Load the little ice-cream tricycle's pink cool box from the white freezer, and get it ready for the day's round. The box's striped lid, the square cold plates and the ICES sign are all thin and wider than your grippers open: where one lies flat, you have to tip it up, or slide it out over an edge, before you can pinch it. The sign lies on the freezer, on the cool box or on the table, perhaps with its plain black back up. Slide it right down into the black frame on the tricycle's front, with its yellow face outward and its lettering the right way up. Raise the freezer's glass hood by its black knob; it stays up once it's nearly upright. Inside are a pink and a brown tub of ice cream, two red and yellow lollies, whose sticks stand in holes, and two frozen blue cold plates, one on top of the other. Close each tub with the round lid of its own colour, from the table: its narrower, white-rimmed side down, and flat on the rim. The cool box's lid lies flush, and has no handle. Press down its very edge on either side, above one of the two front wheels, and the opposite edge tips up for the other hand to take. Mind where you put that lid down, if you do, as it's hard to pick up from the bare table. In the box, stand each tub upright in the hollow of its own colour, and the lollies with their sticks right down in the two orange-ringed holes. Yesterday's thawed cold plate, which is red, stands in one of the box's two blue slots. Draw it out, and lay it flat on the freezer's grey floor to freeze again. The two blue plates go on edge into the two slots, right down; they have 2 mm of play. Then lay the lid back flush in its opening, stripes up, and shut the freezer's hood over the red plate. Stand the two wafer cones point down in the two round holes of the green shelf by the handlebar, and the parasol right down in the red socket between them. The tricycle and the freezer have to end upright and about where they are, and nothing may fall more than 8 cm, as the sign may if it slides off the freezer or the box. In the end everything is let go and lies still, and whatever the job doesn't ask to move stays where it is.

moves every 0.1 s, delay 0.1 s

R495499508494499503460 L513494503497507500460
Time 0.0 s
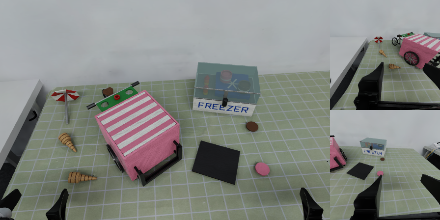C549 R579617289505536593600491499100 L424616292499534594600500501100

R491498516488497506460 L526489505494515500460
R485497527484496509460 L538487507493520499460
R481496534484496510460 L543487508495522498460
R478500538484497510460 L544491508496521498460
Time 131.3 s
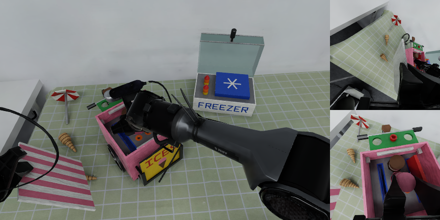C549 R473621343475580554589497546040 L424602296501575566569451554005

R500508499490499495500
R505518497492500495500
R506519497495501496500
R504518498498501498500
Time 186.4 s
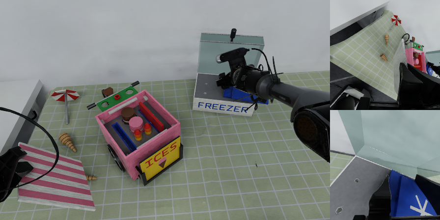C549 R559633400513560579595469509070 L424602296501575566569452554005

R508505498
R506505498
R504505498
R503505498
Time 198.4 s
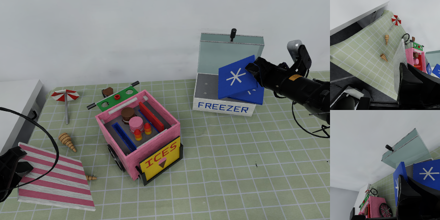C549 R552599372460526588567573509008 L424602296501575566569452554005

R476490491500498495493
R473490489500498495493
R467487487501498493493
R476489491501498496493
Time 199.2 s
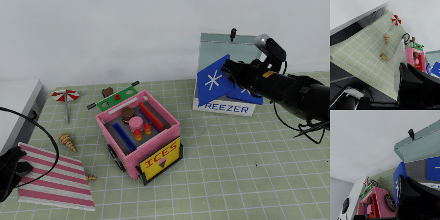C549 R534594365458532585577562514008 L424602296501575566569452554005

R475487492501497496493
R471487490501497495493
R465486487500496493493
R474488491501497495493
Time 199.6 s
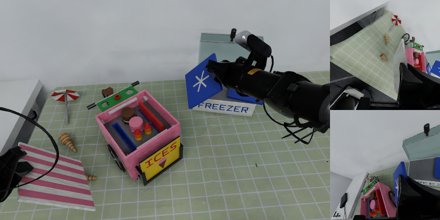C549 R522591361456536583581555519008 L424602296501575566569452554005

R475488491500497496493
R471489490500496494493
R465488487500496493493
R460488485500494493493
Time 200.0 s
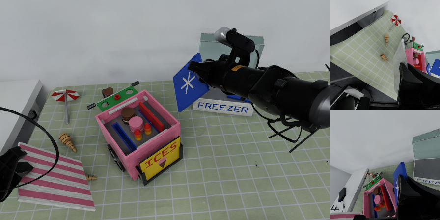C549 R513588358455539580584550523008 L424602296501575566569452554005

R460490486500495492493
R461493487499495491493
R461497487498494490493
R461500486498493489493
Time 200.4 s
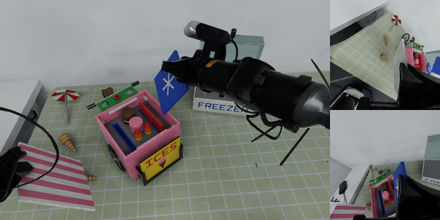C549 R498582352452543577586540531008 L424602296501575566569452554005

R460501485498493490493
R459502485498493489493
R459502485497492489493
R460503485497492488493
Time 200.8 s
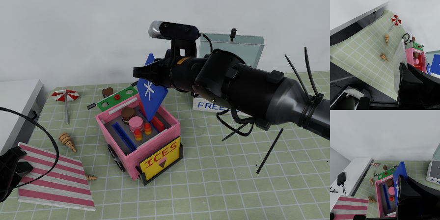C549 R486581347451548573587531538008 L424602296501575566569452554005

R460506484497491487493
R460509483497490486493
R467511486497491488493
R469516487496490486493
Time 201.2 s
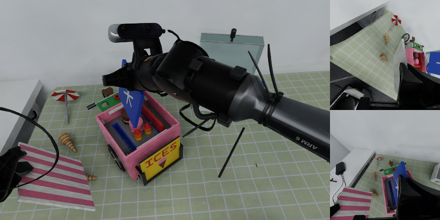C549 R472581341451558565586519548008 L424602296501575566569452554005

R470520488495489484493
R476529491495489483493
R485534493495489484493
R492531497496492488493
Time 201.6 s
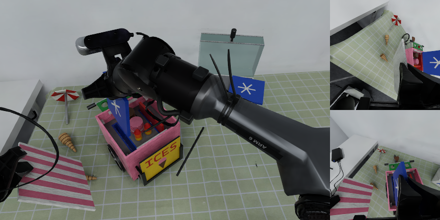C549 R464587338454569556581507558008 L424602296501575566569452554005

R496526500497496493493
R498521502499499497493
R498519502
R498518502
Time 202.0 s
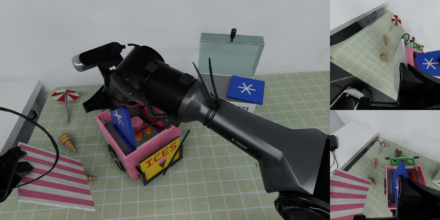C549 R464594337456573552579503561008 L424602296501575566569452554005

R498514503
R498510504
R498507504
R499507504
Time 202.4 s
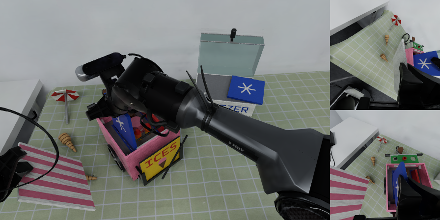C549 R464599337457574552579503562008 L424602296501575566569452554005

R499506503
R500503503
R500500503
R500497503
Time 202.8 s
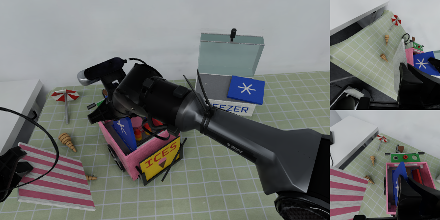C549 R464601337457574551579502562008 L424602296501575566569452554005

R500496504
R500496504
R500496503
R500497503
R500498503
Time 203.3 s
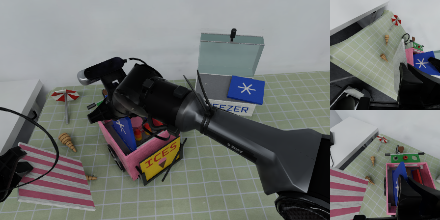C549 R463601337457573552579503561008 L424602296501575566569452554005

hold
hold
hold
R500506501
R501511501
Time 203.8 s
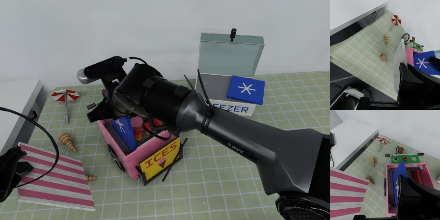C549 R463601337456573553579503561008 L424602296501575566569452554005

R501514501
R501513501
R502508502
R503506503
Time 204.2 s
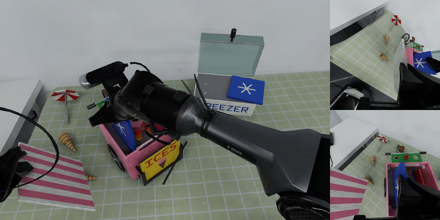C549 R463604337456573553579503562008 L424602296501575566569452554005

R505505504
R507505506
R506505506
R504504506
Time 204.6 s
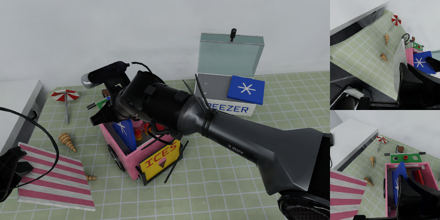C549 R464604338456572553579503561008 L424602296501575566569452554005

R500503506
R498504507
R495506505500500497493
R493510501500500495493
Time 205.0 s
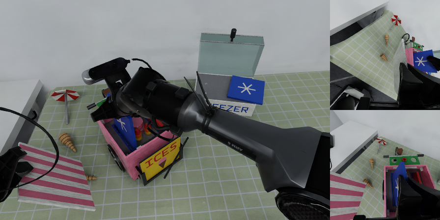C549 R463603340455571554579503561008 L424602296501575566569452554005

R493513497500500494493
R493514495501500494493
R495514492502500496493
R498514492503500498493
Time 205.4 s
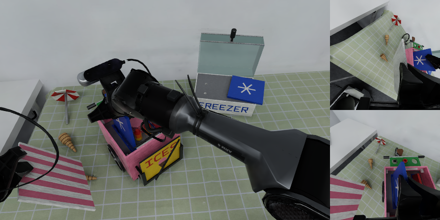C549 R461604341458571556579499561008 L424602296501575566569452554005

R500514493
R501516493501500499493
R502517492501500500493
R503519491501500500493
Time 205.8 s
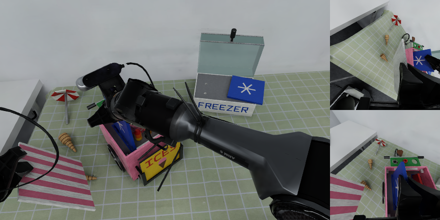C549 R461604340457568560579497561008 L424602296501575566569452554005

R502518493
R502517495
R501517495498500497493
R501517496497500497493
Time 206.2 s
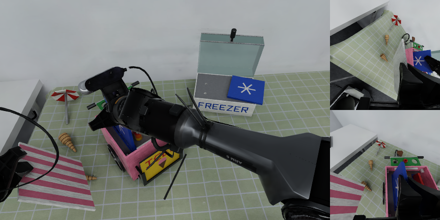C549 R462605339455565562579497561008 L424602296501575566569452554005

R501517496497500496493
R501517496497500496493
R501516496497500497493
R501515496497500497493
R501514497498500497493
R501514497498500497493
R501513497498500497493
R501512497498500497493
R501506496500500499493
R502500495502500500493
R502499495
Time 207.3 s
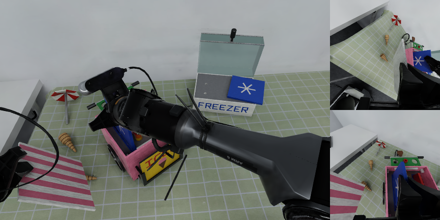C549 R462605338455564562579497561008 L424602296501575566569452554005

R503498495
R503498496
R504498496
R504499496
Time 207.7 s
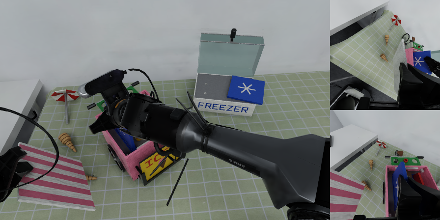C549 R462605338455564562579496562008 L424602296501575566569452554005

R504500497
R504502499
R503504500499501499493
R503506501
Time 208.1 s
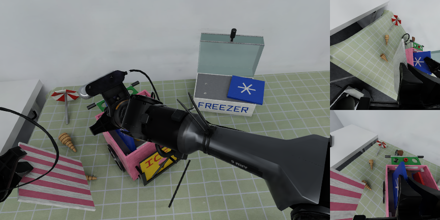C549 R462605337454563562579496562008 L424602296501575566569452554005

R503508502498501498493
R502509502497501498493
R502511503497501498493
R502510503497502498493
R502510503497502499493
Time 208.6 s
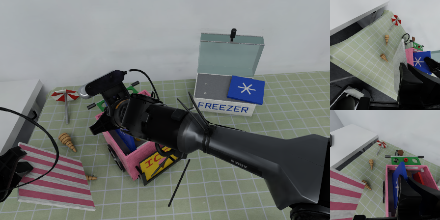C549 R462605337454564562578496562008 L424602296501575566569452554005

R502511503498502499493
R502510502498501498493
R502511502498501498493
R502510503
R502511502498502499493
R502510502
R504503499500501500493
R505497496502501502493
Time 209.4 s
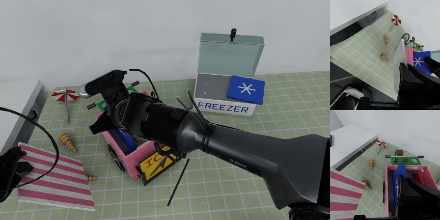C549 R462605337455564562579496562008 L424602296501575566569452554005

R505497495
R505496495
R504496495
R504496495
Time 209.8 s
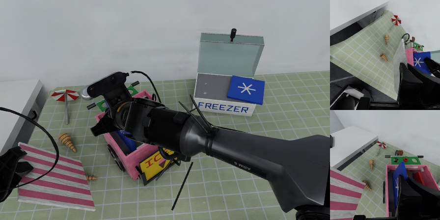C549 R463606336455564563579496561008 L424602296501575566569452554005

R503494498
R502491500
R502492501500501500493
R502494502499501499493
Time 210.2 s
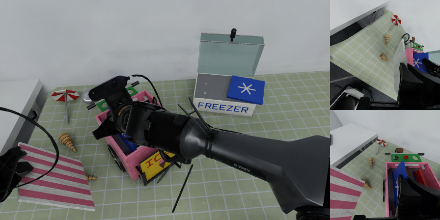C549 R463607336455564562579496561008 L424602296501575566569452554005

R501496503
R500495504499501499493
R500494505
R499493506499501500493
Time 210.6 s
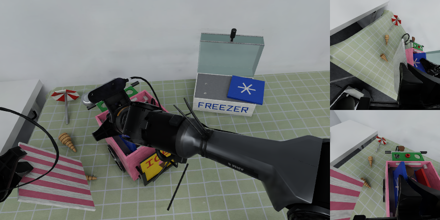C549 R463611336457567560579496562008 L424602296501575566569452554005

R500489505
R501485505
R502483504
R502483504502501502493
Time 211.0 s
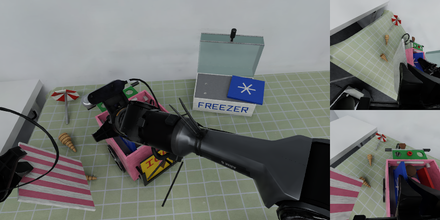C549 R462613336458569559579496562008 L424602296501575566569452554005

R502483504502501502493
R502482504502501503493
R502483504502501503493
R501484503502500502493
R501485502
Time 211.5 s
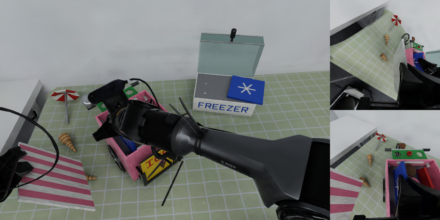C549 R463612337458569559579496561008 L424602296501575566569452554005

R500487501
R500490501
R499494501
R499497501
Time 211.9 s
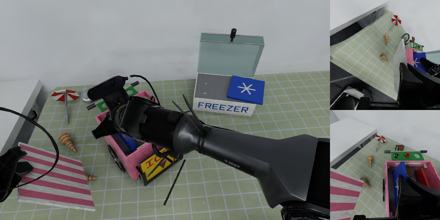C549 R463610336458568560579496561008 L424602296501575566569452554005

R499499501
R498499501
R499499501
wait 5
R499503501500500500509
R499506501
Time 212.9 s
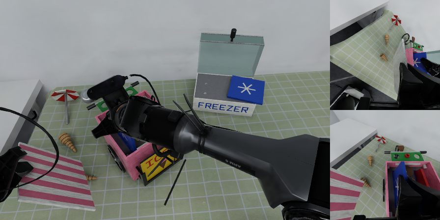C549 R463609337457568560579496561008 L424602296501575566569452554005

R499507500499500499500
R499510500
R499513500497500498500
R499514500497500498500
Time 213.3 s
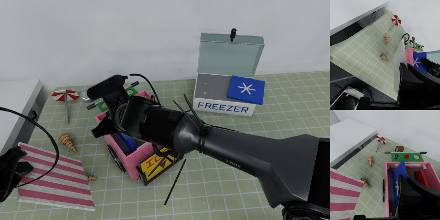C549 R463609337457567560579496561008 L424602296501575566569452554005

R499516500494500496500
R500518500491501494500
R501518500490501493500
R502520498489501492500
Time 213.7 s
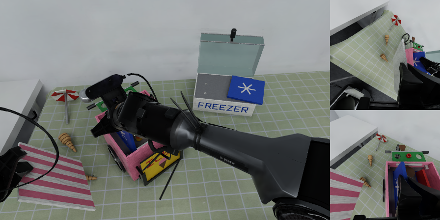C549 R462610337458571557578496562008 L424602296501575566569452554005

R502521497489501492500
R502521497489501492500
R503523496488501491500
R504524495487501490500
